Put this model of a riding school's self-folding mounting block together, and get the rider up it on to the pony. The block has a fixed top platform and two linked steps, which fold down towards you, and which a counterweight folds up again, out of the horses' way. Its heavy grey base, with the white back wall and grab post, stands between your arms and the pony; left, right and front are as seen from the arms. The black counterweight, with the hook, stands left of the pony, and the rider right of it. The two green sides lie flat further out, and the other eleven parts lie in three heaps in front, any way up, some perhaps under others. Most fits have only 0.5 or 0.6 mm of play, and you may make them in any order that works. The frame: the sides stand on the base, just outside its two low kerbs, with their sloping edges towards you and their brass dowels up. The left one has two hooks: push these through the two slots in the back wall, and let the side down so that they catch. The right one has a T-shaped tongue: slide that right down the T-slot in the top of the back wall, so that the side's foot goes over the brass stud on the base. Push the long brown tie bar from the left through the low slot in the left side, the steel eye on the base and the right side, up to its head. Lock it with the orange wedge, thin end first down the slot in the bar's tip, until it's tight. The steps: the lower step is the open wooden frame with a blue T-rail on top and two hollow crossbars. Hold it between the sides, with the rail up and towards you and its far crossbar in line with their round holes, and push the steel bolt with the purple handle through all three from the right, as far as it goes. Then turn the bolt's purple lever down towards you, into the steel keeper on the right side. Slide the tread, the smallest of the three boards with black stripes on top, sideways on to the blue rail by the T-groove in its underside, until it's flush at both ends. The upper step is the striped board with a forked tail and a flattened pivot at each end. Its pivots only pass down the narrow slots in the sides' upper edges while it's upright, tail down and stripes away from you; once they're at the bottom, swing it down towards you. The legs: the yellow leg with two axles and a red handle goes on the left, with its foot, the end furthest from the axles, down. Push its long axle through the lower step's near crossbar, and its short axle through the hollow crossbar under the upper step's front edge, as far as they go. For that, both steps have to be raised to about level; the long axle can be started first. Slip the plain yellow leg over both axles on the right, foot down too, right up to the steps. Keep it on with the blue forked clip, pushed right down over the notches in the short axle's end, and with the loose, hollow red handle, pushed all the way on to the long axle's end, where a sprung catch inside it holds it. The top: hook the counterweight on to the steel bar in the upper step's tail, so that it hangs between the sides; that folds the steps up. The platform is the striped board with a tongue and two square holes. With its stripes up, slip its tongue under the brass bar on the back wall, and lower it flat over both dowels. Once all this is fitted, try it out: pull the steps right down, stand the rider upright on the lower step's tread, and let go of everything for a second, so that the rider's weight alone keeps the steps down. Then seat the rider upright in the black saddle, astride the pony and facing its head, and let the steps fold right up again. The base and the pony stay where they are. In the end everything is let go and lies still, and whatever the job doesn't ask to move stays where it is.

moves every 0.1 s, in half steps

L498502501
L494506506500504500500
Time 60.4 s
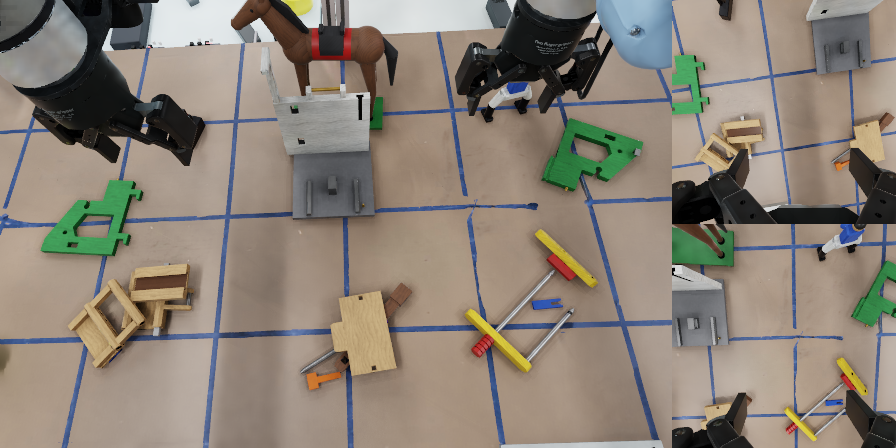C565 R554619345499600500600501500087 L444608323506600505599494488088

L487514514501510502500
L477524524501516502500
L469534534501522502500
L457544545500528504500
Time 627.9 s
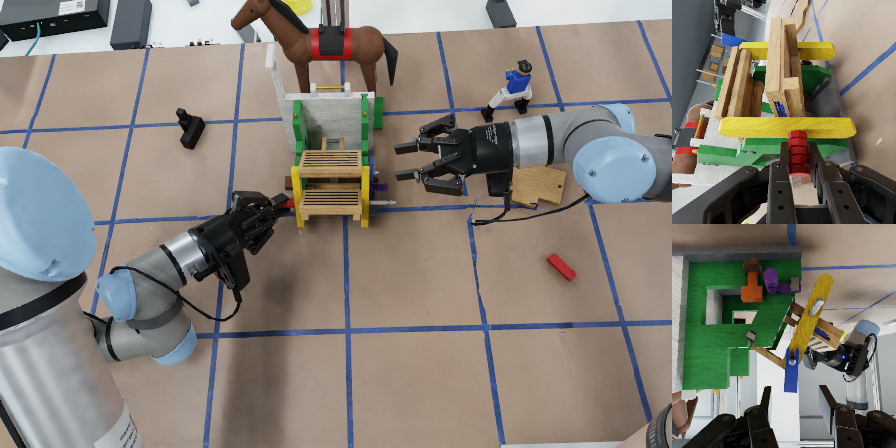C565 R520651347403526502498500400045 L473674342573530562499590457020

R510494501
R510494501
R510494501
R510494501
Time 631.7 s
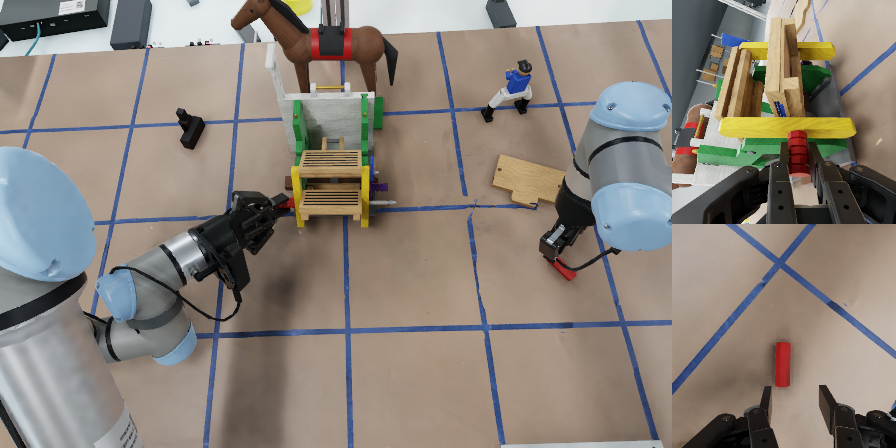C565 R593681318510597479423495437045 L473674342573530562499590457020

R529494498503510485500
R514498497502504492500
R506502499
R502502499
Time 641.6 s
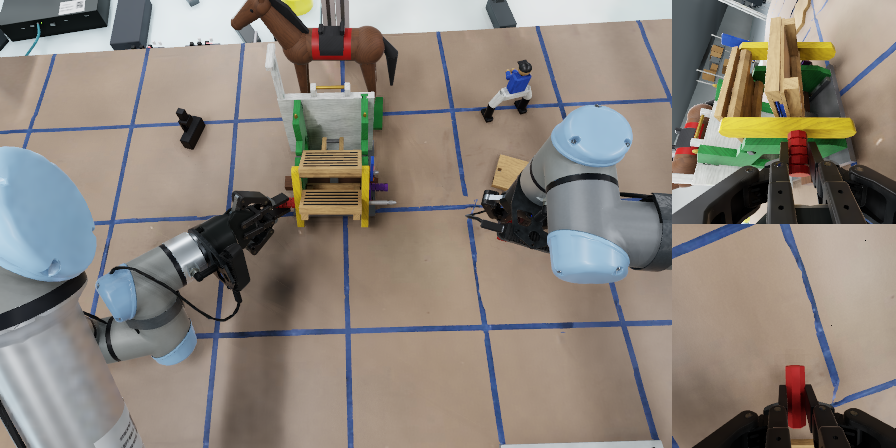C565 R571682332500600509407496537017 L473674342573530562499590457020

R415492532517580527490
R414490530516578528490
R414488526514576529490
R413488524511574531490
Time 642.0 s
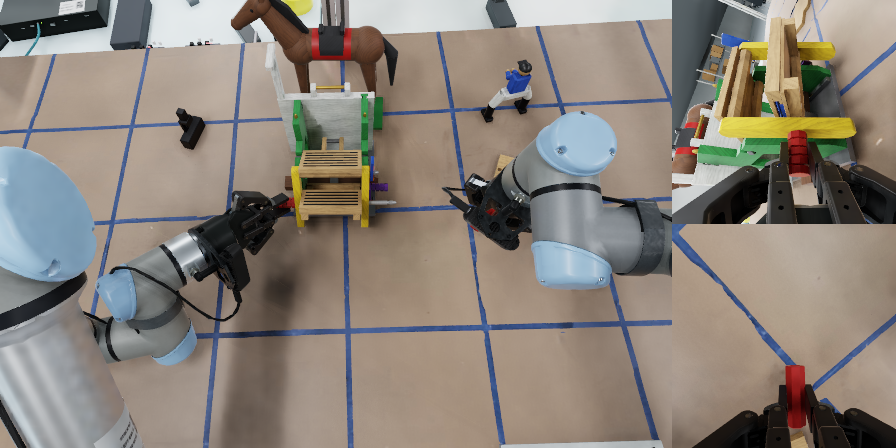C565 R561680336493598518425483564017 L473674342573530562499590457020

R413486521510572534490
R417486519508570535490
R418484517506568536490
R420484513505564534490
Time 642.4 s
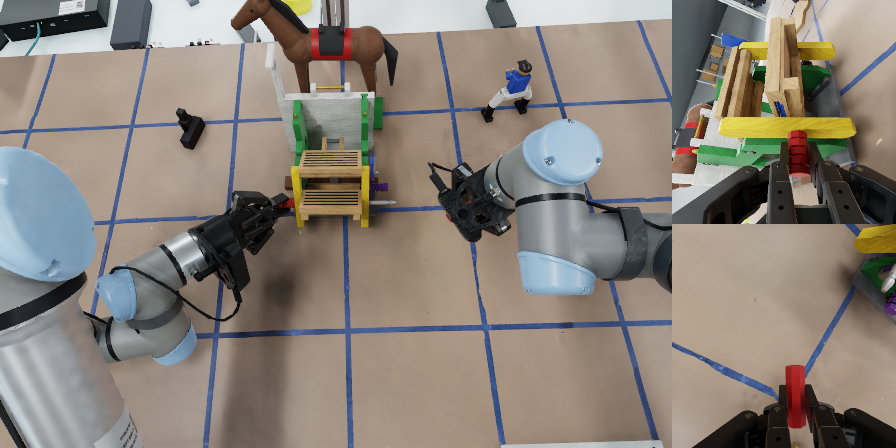C565 R551678338486596525450472582017 L473674342573530562499590457020

R424484511503560533490
R429484508502556531490
R432484506500550532490
R438486505499546531490
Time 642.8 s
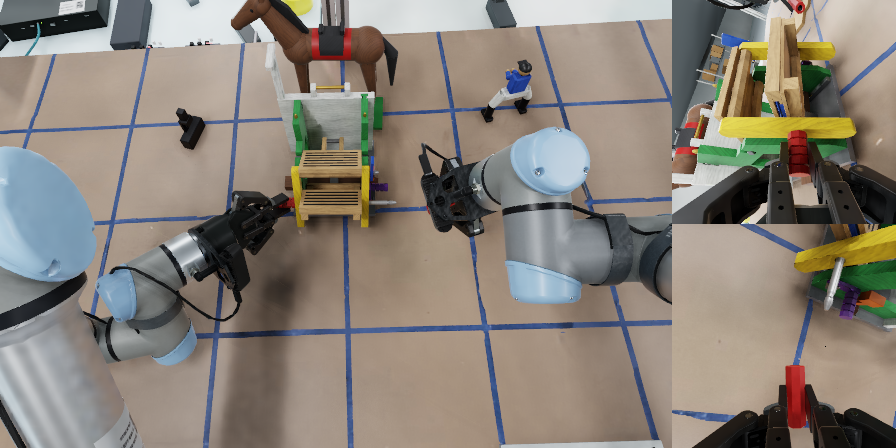C565 R542676340480593530475466590017 L473674342573530562499590457020

R444488502500542528490
R450488501498538524490
R456490500498532522490
R463492500497526520490
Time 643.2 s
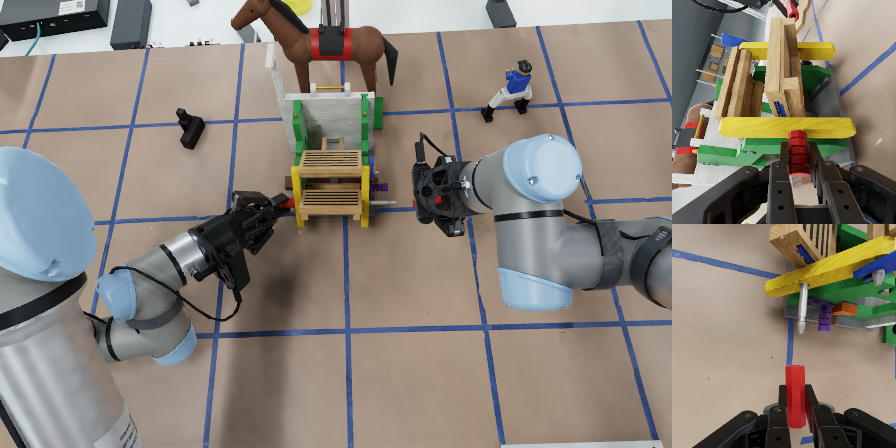C565 R536674340475591533493464593017 L473674342573530562499590457020

R469494499497520515490
R478498498497514511490
R486500499499510507490
R492502498499506503490
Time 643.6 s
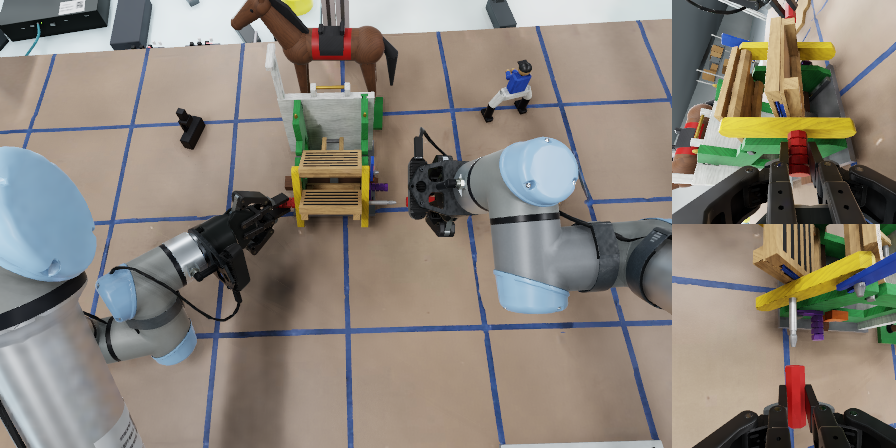C565 R533673340473590534502465594017 L473674342573530562499590457020

R495502498
R496502498
hold
hold
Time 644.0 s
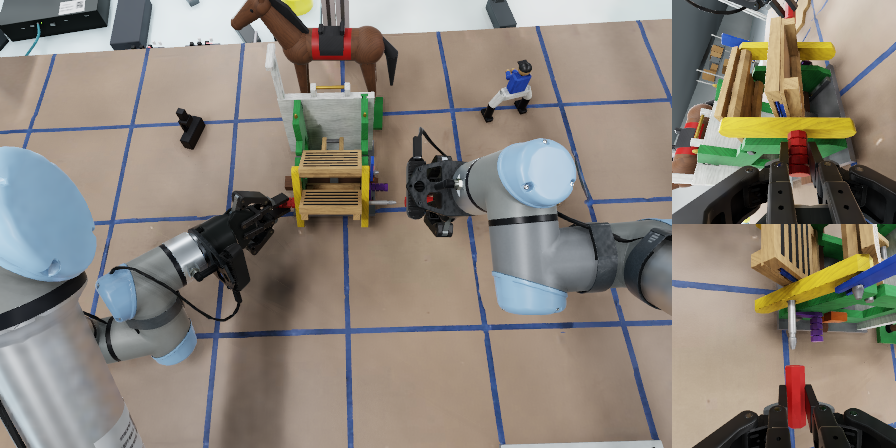C565 R532673340473590535503465594017 L473674342573530562499590457020

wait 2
R497504499
R496504500
R494504501
R494502501499500498490
R492502502
R492500502500500496490
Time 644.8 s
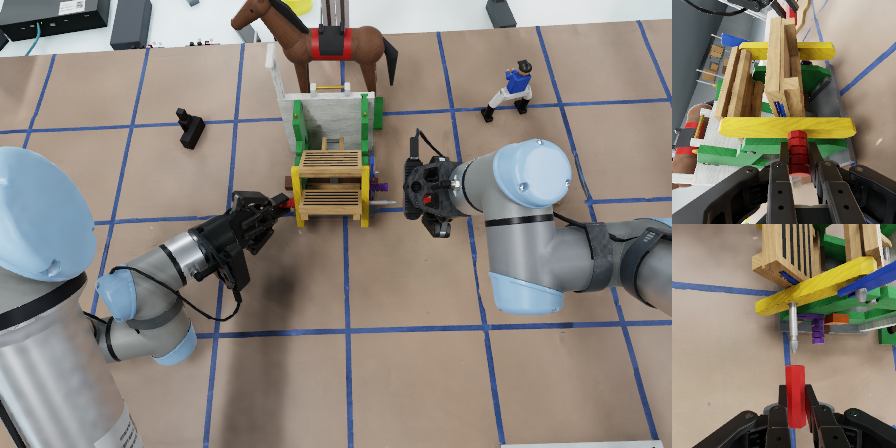C565 R532674340474590534503465594017 L473674342573530562499590457020

R492502502
R492502502
R494502501500502496490
R494502501
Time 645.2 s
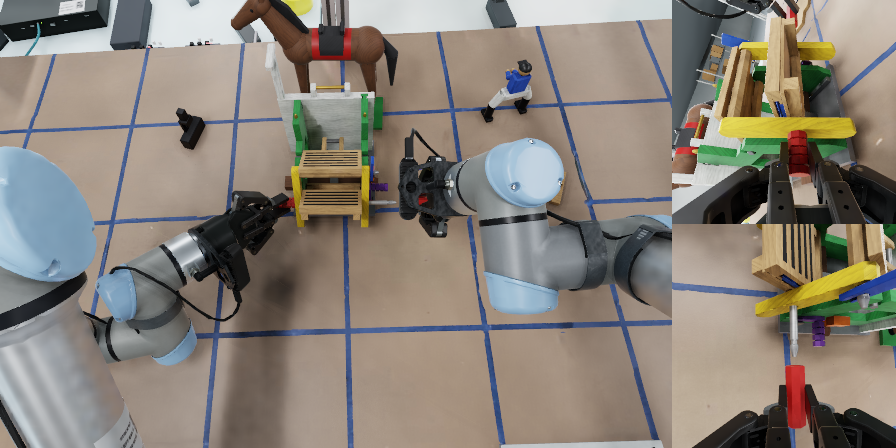C565 R531674340475591534502465594017 L473674342573530562499590457020

R493502499
R493500499
R494500501
R494500501
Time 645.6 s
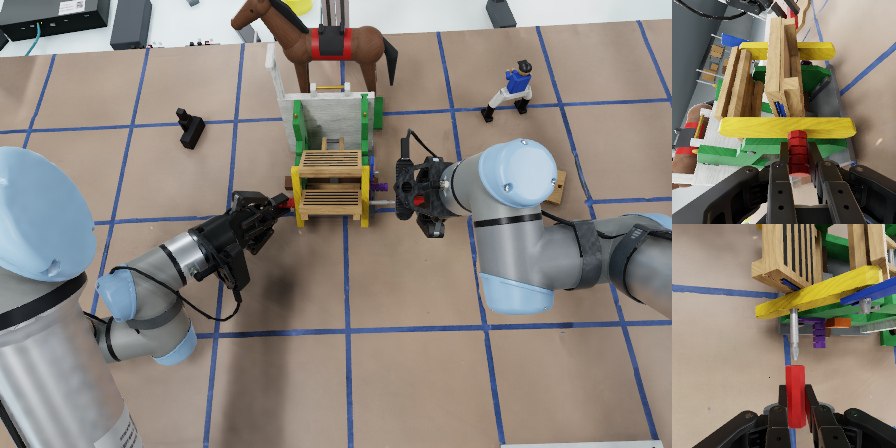C565 R530674340476591534503465594017 L473674342573530562499590457020

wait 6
R498500501
hold
R496500500
R496500500
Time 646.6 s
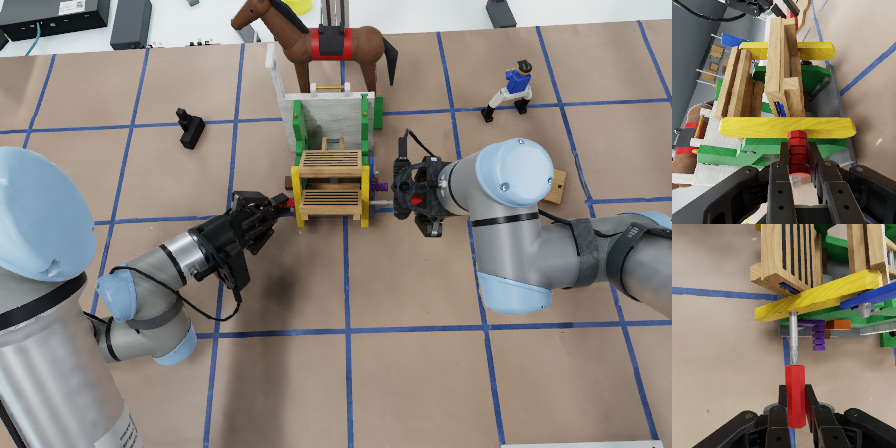C565 R529674340476591534503465594017 L473674342573530562499590457020

R495500498
R496500500
R496500500
R494500501
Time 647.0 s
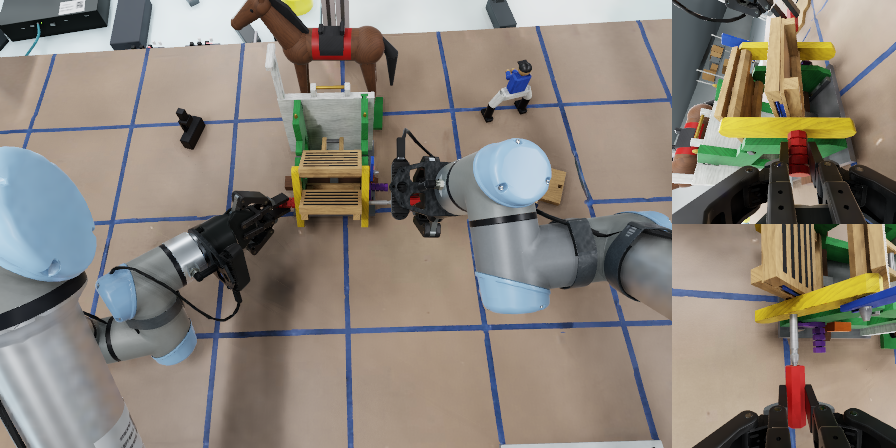C565 R529674340476591534503465594017 L473674342573530562499590457020

R494500501
R493500499
R493500499
R495500498
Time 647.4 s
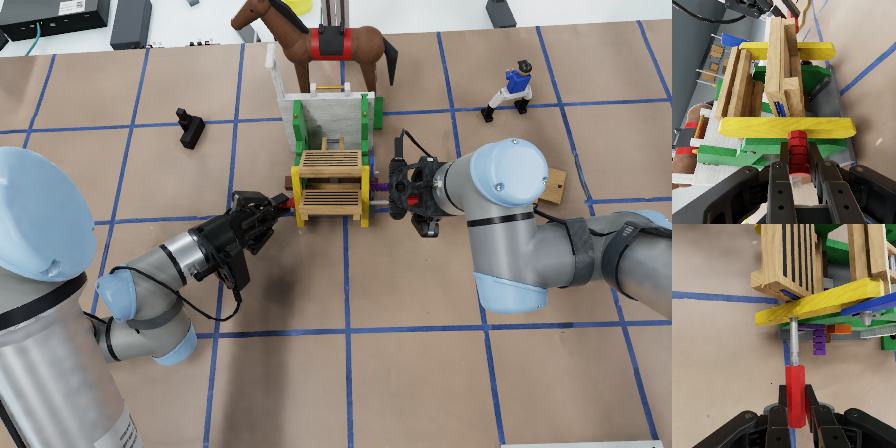C565 R528674340476591534503465594017 L473674342573530562499590457020

R496500500
R496498500
R494498501
R494498501
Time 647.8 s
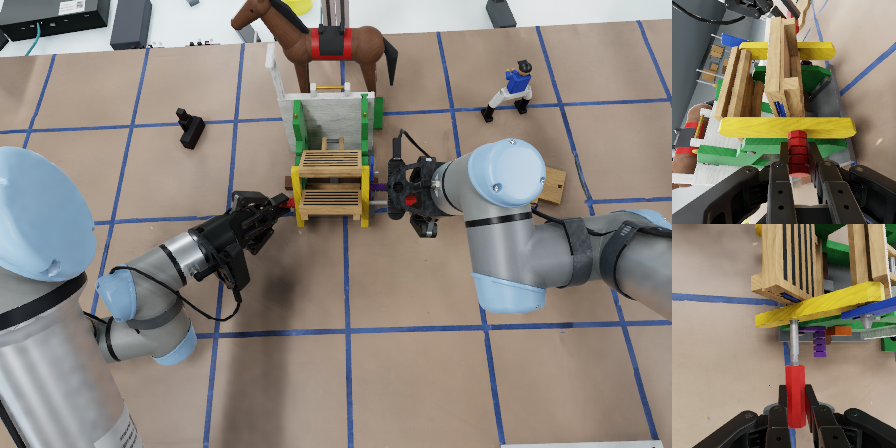C565 R527674340476591534503465594017 L473674342573530562499590457020

R494500501
R494500501
R496500500
R496500500
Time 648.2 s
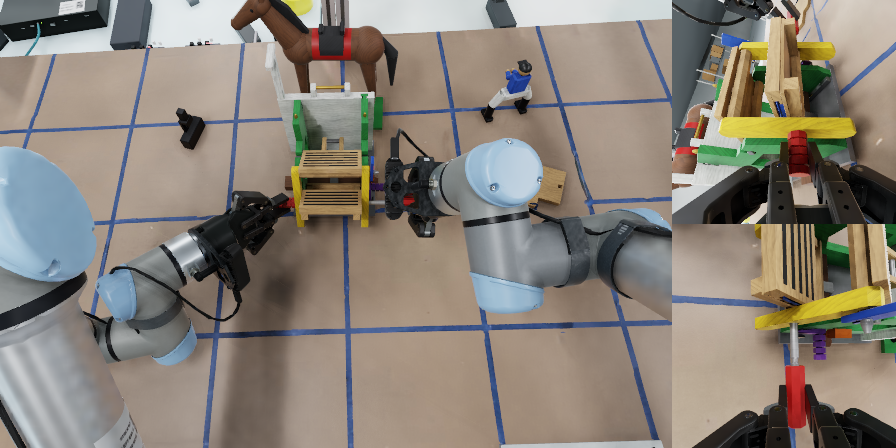C565 R526674340476591534503465594017 L473674342573530562499590457020

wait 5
R496498500
R491498500
R487500501
R482500501
R481500499
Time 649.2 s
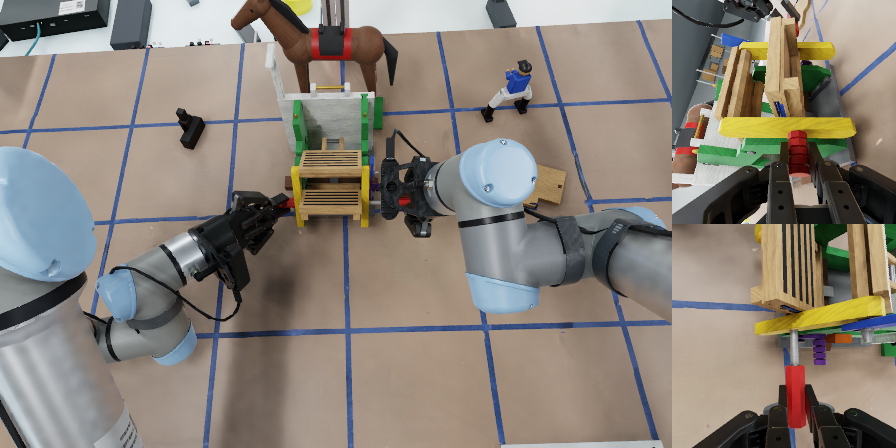C565 R525674340476591534503465594017 L473674342573530562499590457020

R479500500
R479500500
R479500500
R485500502
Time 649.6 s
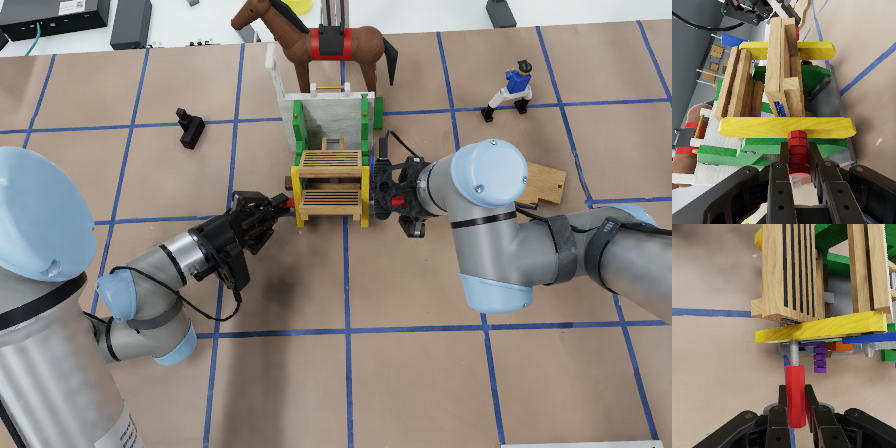C565 R522674340476591534503465594017 L473674342573530562499590457020

R487500501
R487500501
R488500500
R488500500
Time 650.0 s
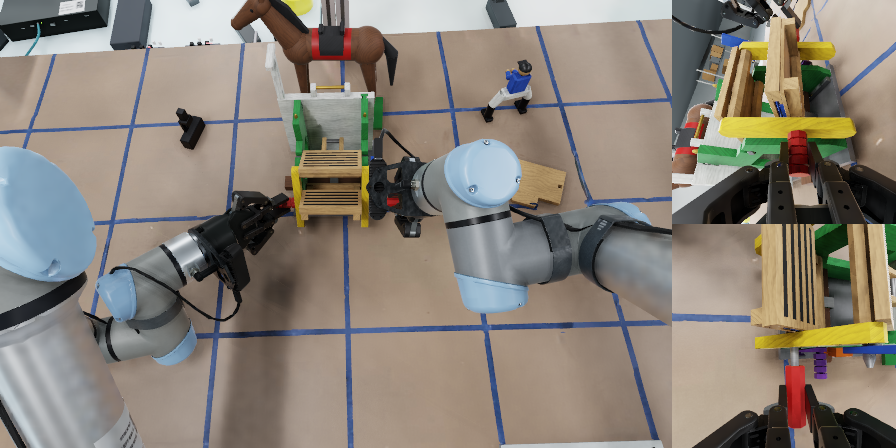C565 R521674340476591534503465594017 L473674342573530562499590457020

R488500500
R488500500
R489500501
R491500500
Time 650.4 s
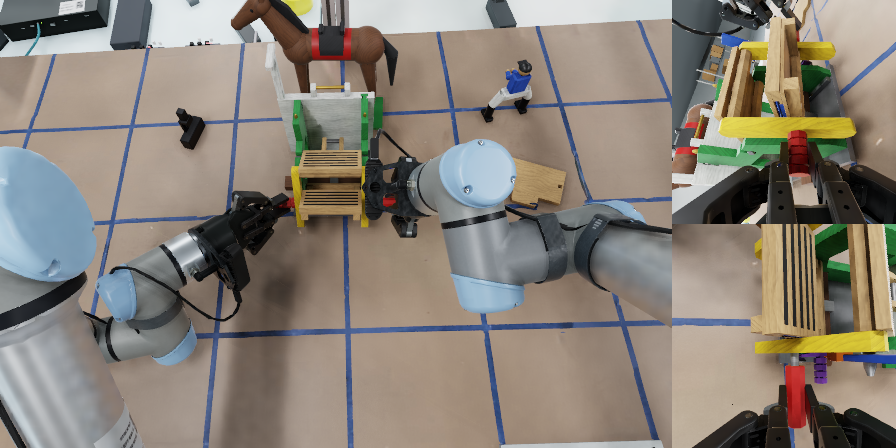C565 R519674341476591534503465594017 L473674342573530562499590457020

R491500500
R491500500
R491500500
R493500499
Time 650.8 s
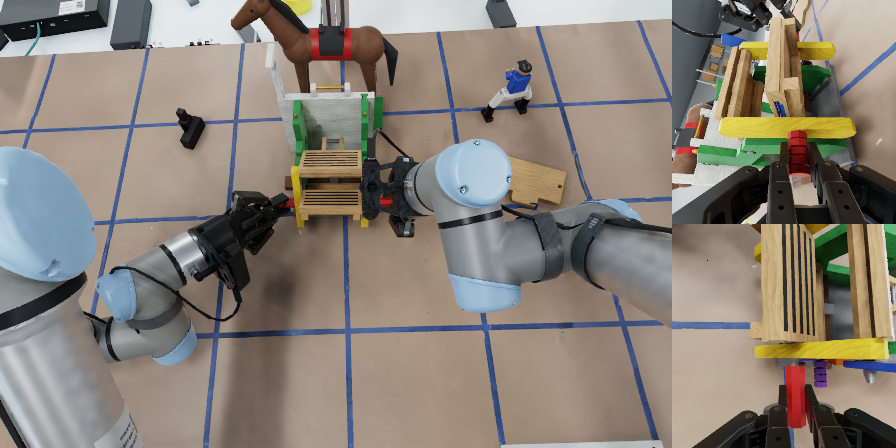C565 R518674341476591534503465594017 L473674342573530562499590457020

R493500499
R493500499
R493500499
R495500498
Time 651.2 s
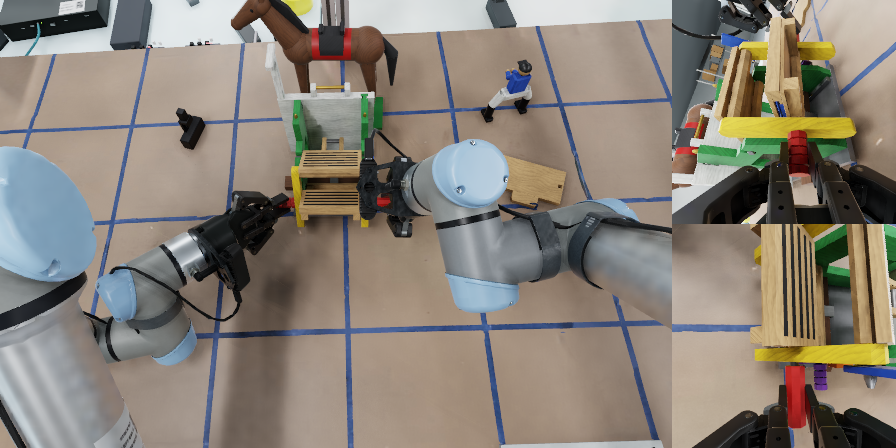C565 R517674341476591534503465594017 L473674342573530562499590457020

R496500500
R496500500
R496500500
R496500500
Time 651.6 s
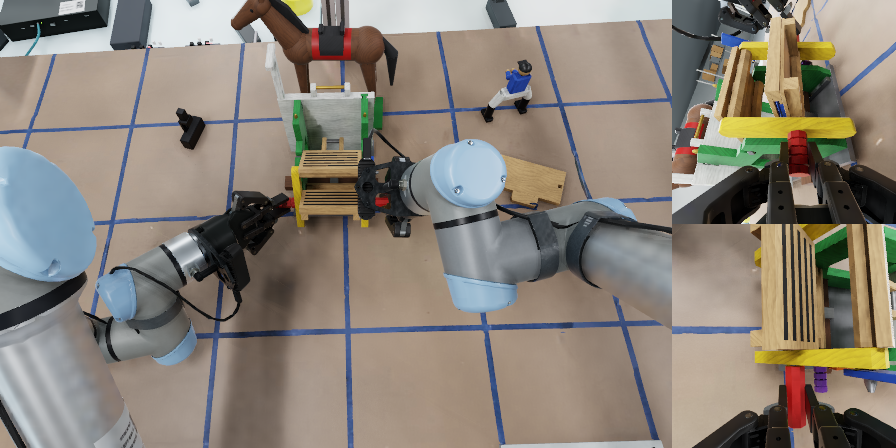C565 R517674341476591534503465594017 L473674342573530562499590457020

R496500500
R496500500
hold
hold
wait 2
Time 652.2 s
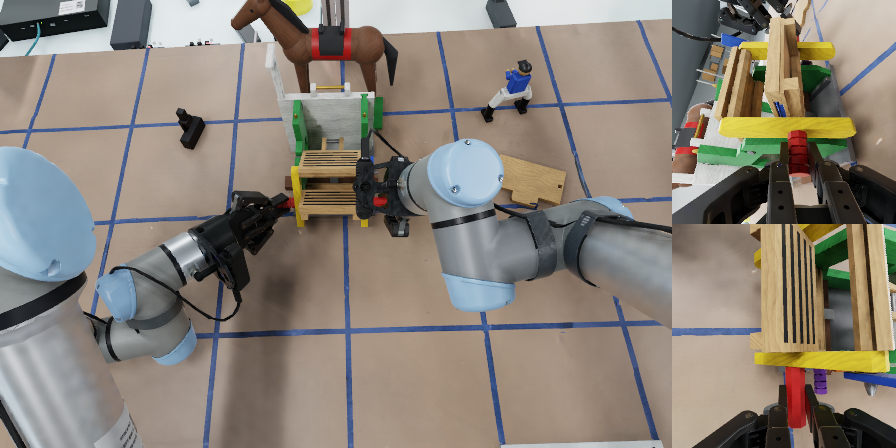C565 R516674341477591534503465594017 L472674342573530562499590457020

L500500500499500498530
L500500500499500498530
L500500500499500498530
L500500500499500498530
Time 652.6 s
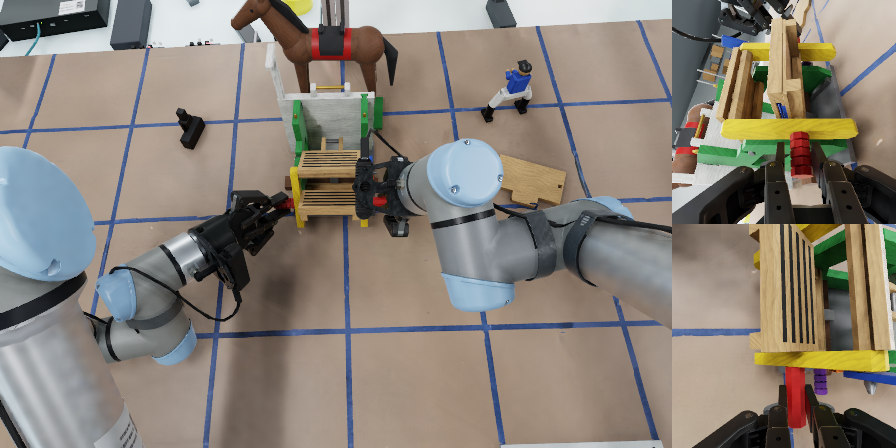C565 R516674341477591534503465594017 L473674342573530562499590457034

L500500500500500500523
L500500500500500500508
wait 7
L492498493
L484494488
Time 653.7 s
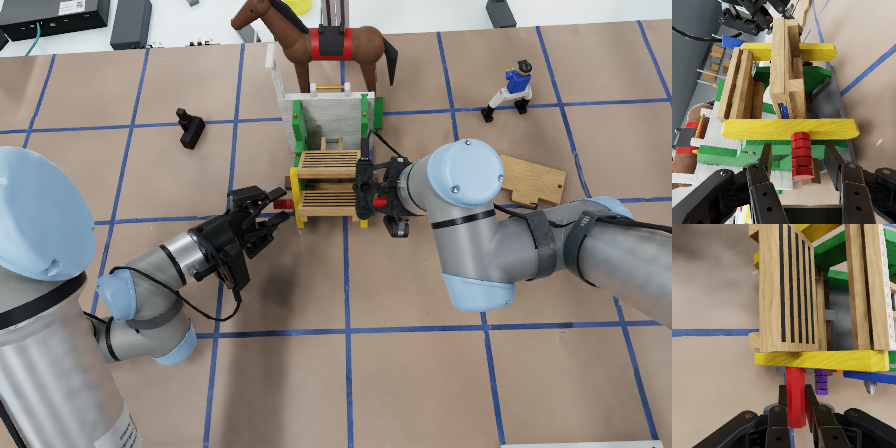C565 R516674341476591534503465594017 L472674342573530562499590457050

L479492482
L482492485
L481492483
L482492485
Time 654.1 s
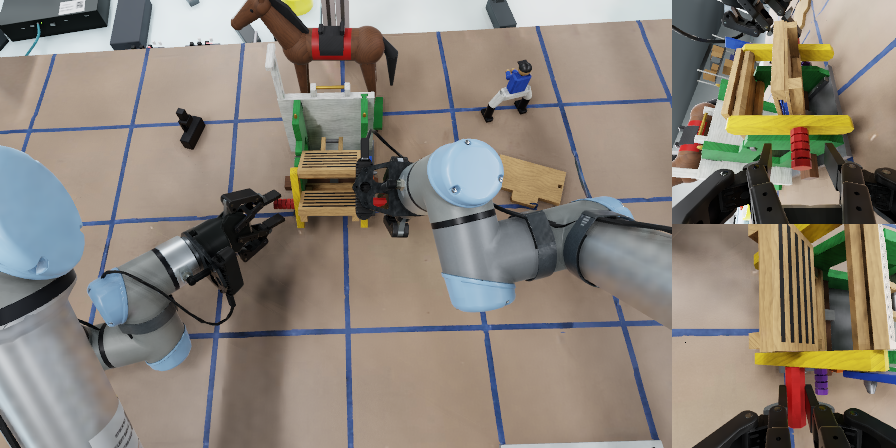C565 R516674341476591534503465594017 L470673340573530562499590457050

L481492483
L481492483
L482492485
L482492485
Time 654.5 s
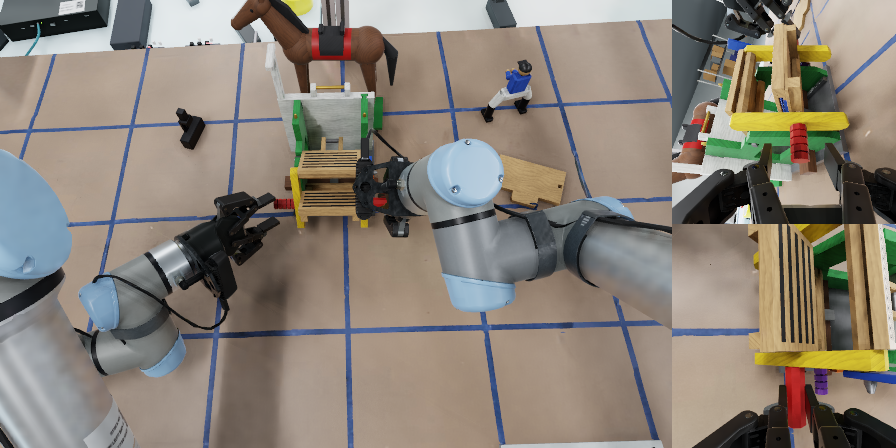C565 R516674341477591534503465594017 L468672338573530562499590457050

L485492486
L489494488
R499502498 L490494490
R498504497 L491496492
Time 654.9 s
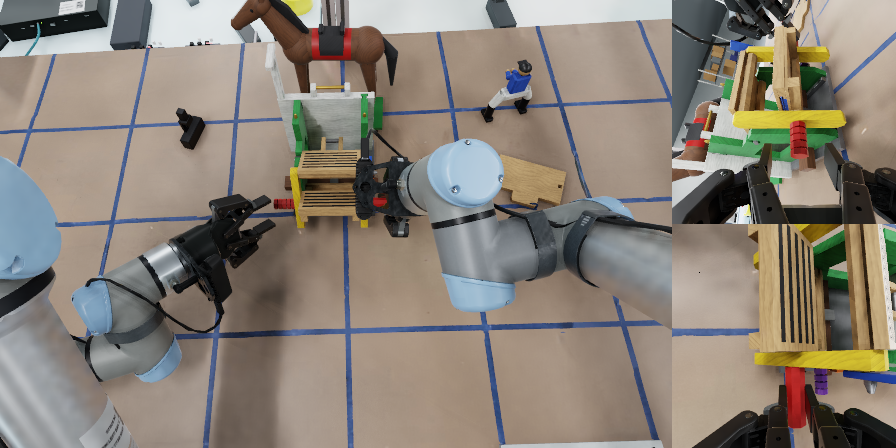C565 R516674341477591534503465594017 L466671337573530562499590457050

R500506496 L491496492
R500508496 L491496492
R499508494 L492496493
R499508494 L492496493
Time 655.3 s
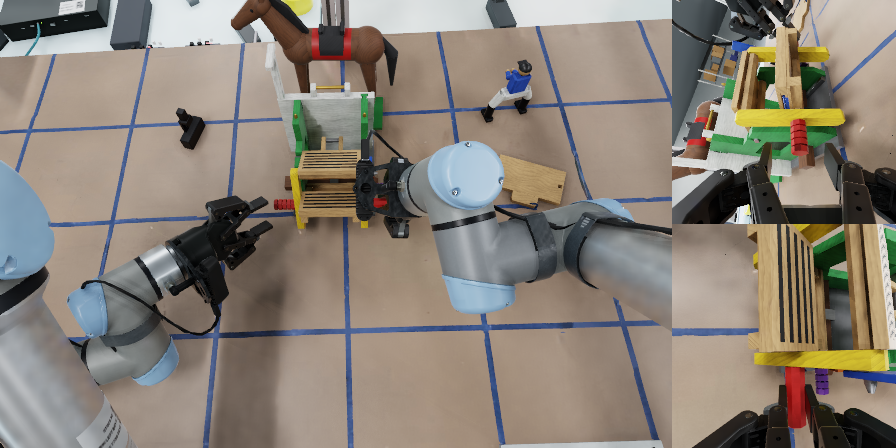C565 R516674340476591535503465594017 L465671336573530562499590457050

R499510494 L493496492
R498508497 L494498494
R498508497 L497498495
R498508497
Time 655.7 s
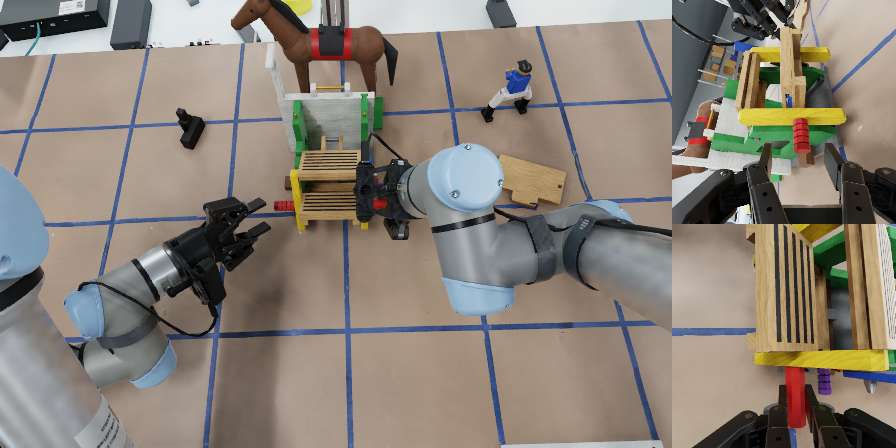C565 R516675340476591535503465594017 L464670335573530562499590457050

R497510495
R499510494
R499510494
R499510494
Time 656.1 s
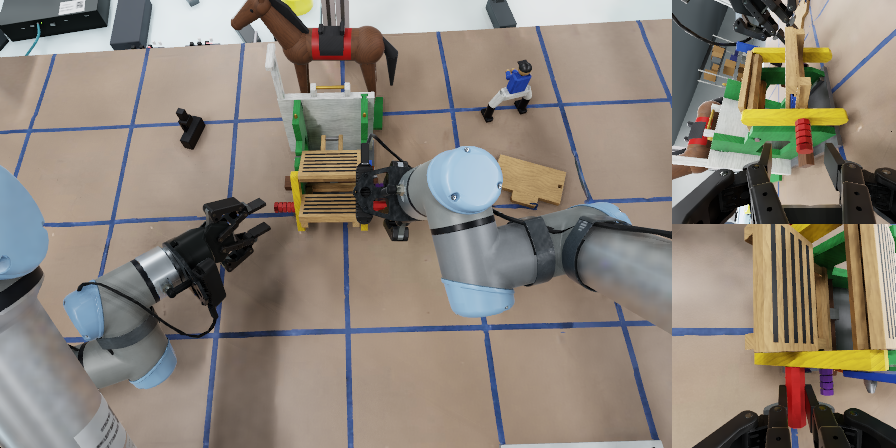C565 R516676340476591535503465594017 L464670335573530562499590457050

R500510496
R498508497
R498510497
R498510497
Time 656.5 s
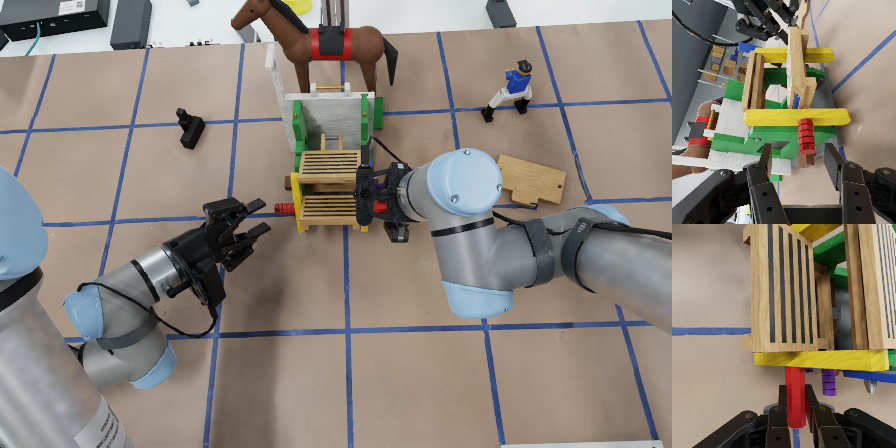C565 R516676339476591535503465594017 L464670335573530562499590457050

R498508497
R498508497
R498506497
R499504498
R499504498
R499504498
R499504498
R499504498
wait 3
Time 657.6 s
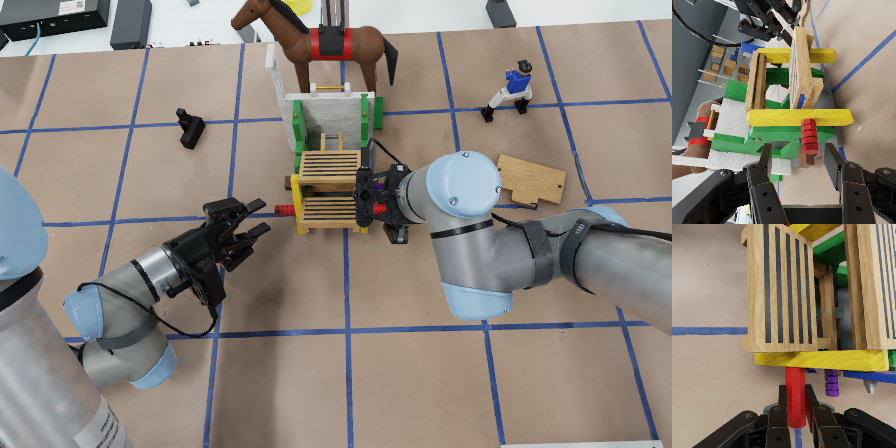C565 R516677339477591534503465594017 L464670335573530562499590457050

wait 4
L498500504497498499500
L493502513490494494500
L487504526476486490500
L479504540463480484500
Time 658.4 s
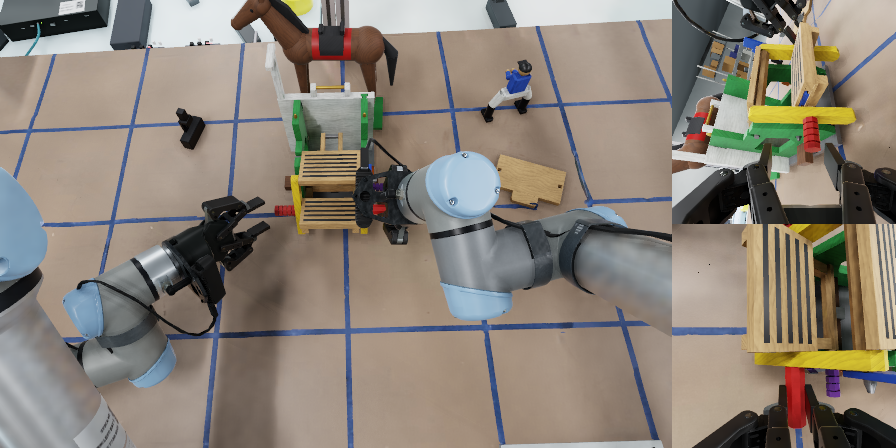C565 R516678339477591534503465594017 L464671336572531562502588453050

L472504552449470478500
L465504561437464474500
L461502566428456470500
L459498567421450466500
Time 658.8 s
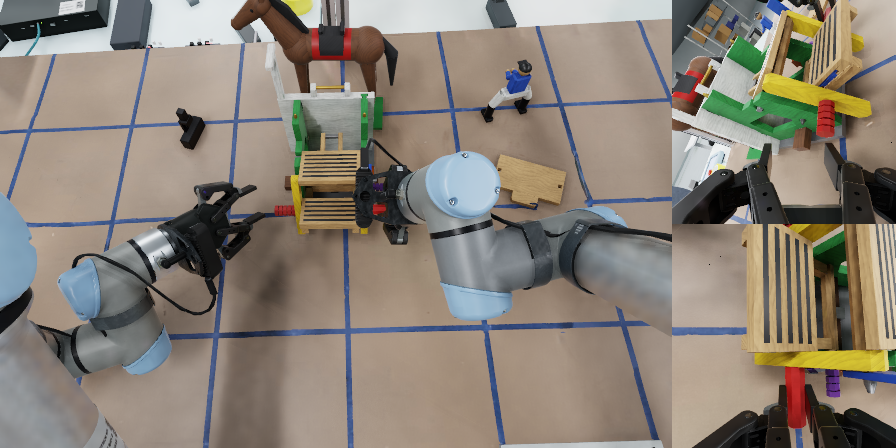C565 R516678339477591534503465594017 L460671343567539563519573434050

L458494563419446466500
L458490556419442466500
L458488547422442468500
L462486538429444471500
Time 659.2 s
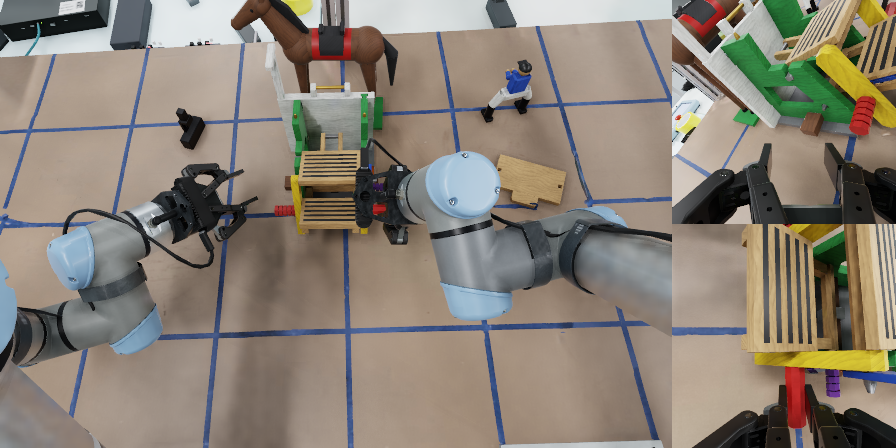C565 R516678339477591534503465594017 L455670350559552562544544422050

L467484528438450475500
L474484519450458480500
L481486511464468486500
L488490507476480490500
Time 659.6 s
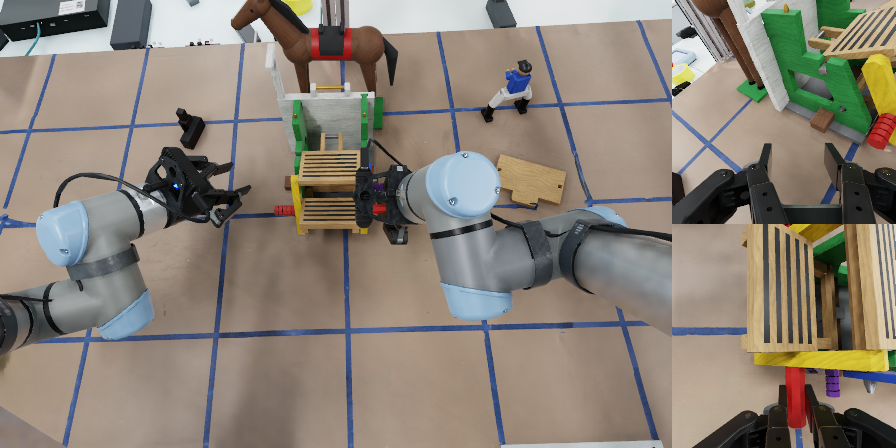C565 R516678339476591534503465594017 L451669353553561560561522424050

L493494504487488493500
L497496502494494497500
hold
hold
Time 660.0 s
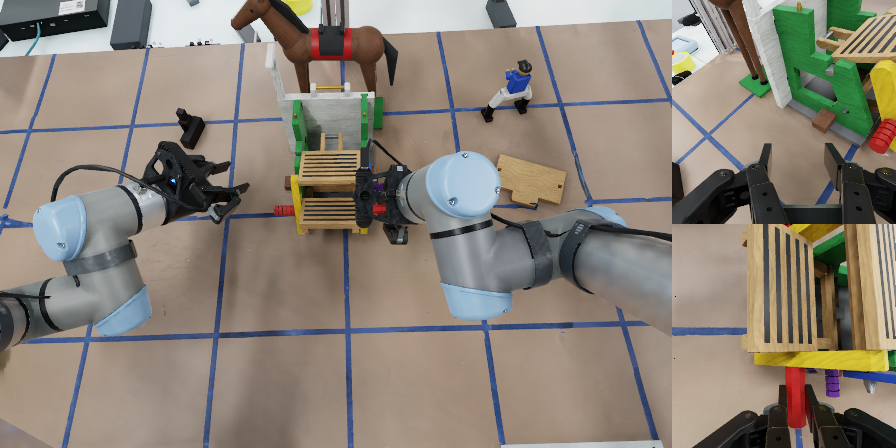C565 R516677339476591534503465594017 L451668353552562559564517426050

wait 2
L499500503
L495502507495496498500
L493506516489490497500
L486512524483484494500
L481518536477478492500
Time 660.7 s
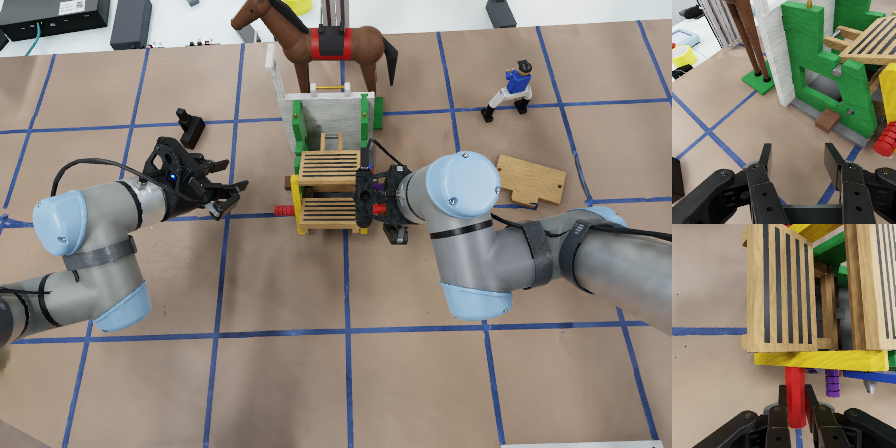C565 R516678339476591534503465594017 L450669355550564559567514427050

L475522546471470489500
L470528553464464488500
L466530563457456485500
L462532567454450484500
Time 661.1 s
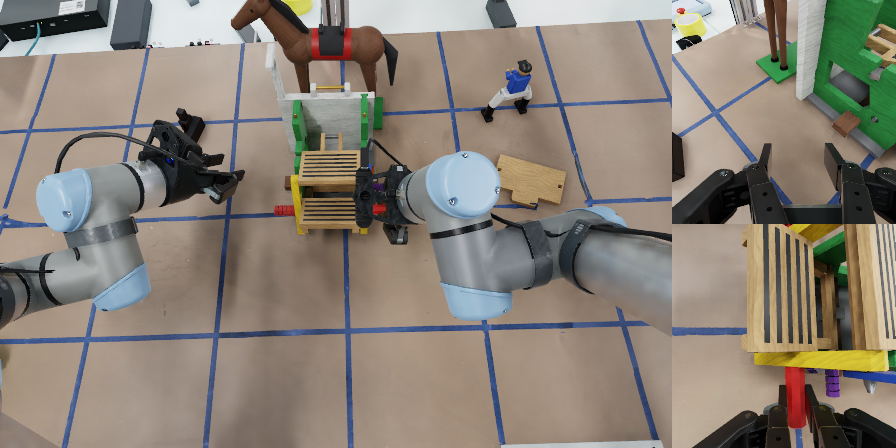C565 R516678339476591534503465594017 L446671361545569556577501437050

L458532572450442485500
L455532576447436484500
L454530577445430485500
L452526578445426485500
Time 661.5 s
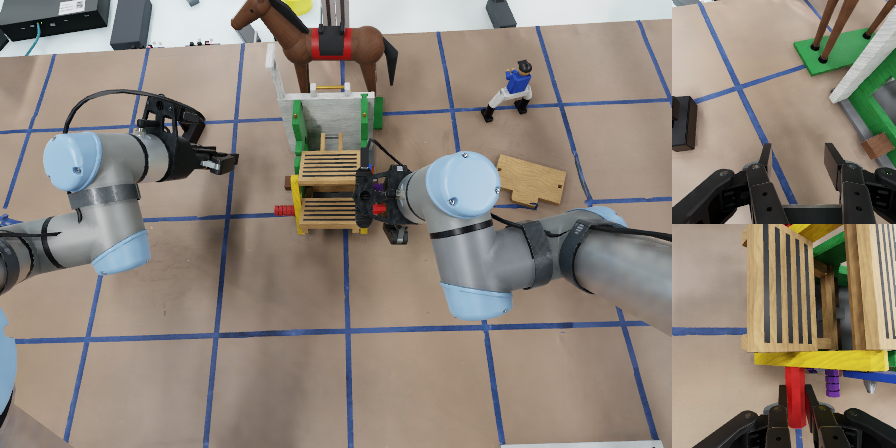C565 R516678339476591534503465594017 L441675370536578551590484460050

L451522576445422488500
L452518573446418489500
L452512569448414493500
L451508564450410494500
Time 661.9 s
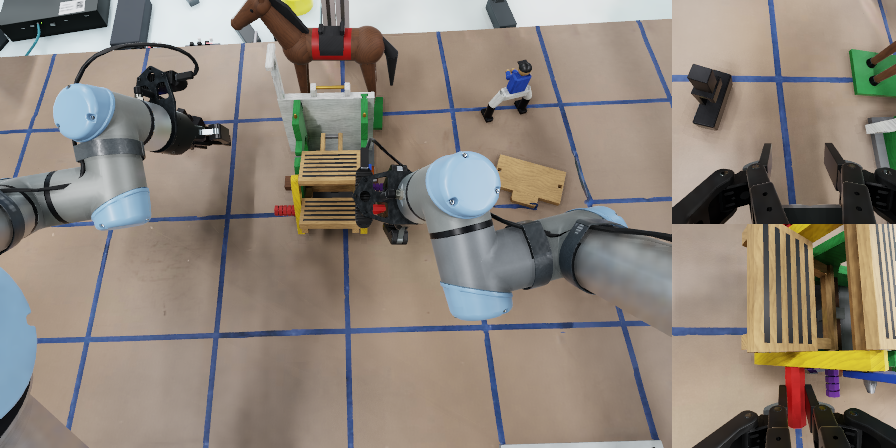C565 R516678339476591534503465594017 L435677379525587542597474497050

L451500560452408497500
L452494557457408501500
L453488552461408504500
L455480546464410506500
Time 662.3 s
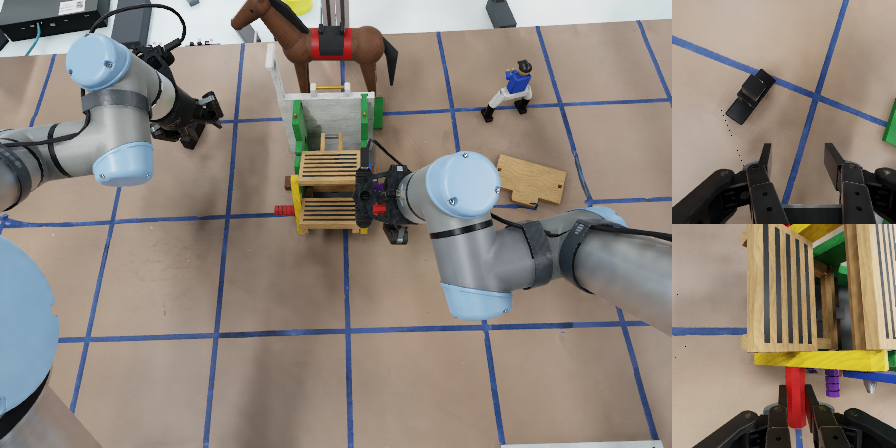C565 R516678339476591534503465594017 L429676386511594532590477538050

L456474541468412509500
L460470534472414511500
L462466531476418514500
L465462527481422515500
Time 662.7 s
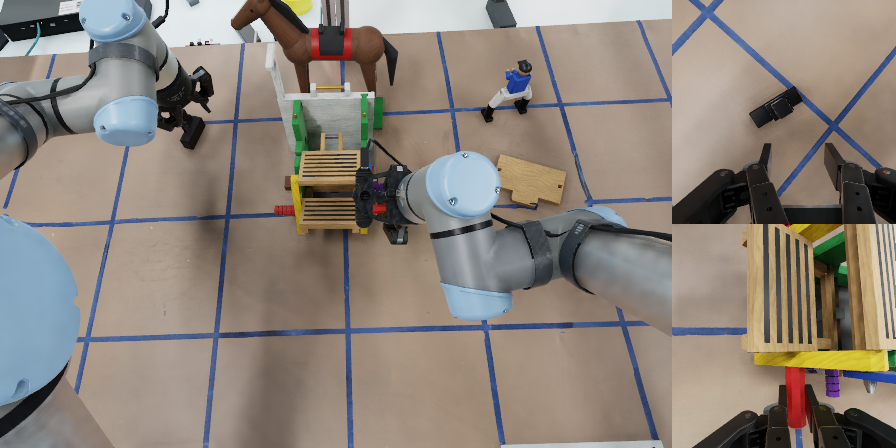C565 R516677339476591534503465594017 L424673391497598521571487570050

L467460523485426518500
L470458519489432518500
L472460516492438518500
L476462511494446517500
